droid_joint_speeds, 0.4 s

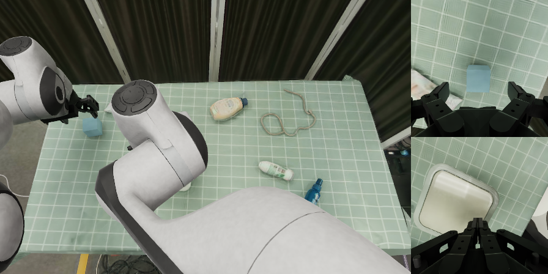R joints 16 2 24 -128 -1 130 60, 407 87 227, -1 1 -100, -91 -42 0, 1. L joints 3 23 11 -115 -5 137 136, 587 394 126, -1 1 -100, -26 96 2, 85. Camera 206 -28 884, 40 2 -92, 3 -100 0

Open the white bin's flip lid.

[0.01, 0.02, 0.00, 0.02, -0.01, 0.00, 0.02, 1.00, 0.02, 0.03, -0.01, 0.02, 0.00, 0.00, 0.05, 0.00]
